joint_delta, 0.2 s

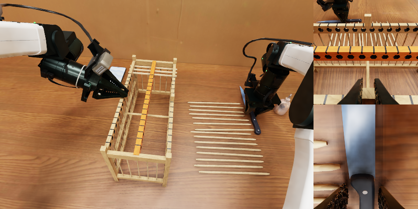R joints -13 142 118 -67 1 -13, 458 -362 15, -2 -1 -100, -1 -100 1, 31. L joints -3 110 83 -62 66 89, 352 79 187, -3 -91 -40, -100 4 0, 12. Camera 23 -31 523, 66 3 -75, 7 -100 2

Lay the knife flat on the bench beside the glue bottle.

R500500500500500500496 L500514509484491511488
